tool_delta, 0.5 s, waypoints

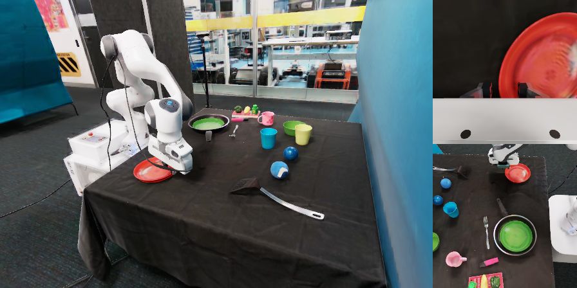R -221 501 772, -18 98 13, -79 -22 57, 32. Camera 548, -3 46 89, 100 7 0

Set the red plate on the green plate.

R502495517500500501468
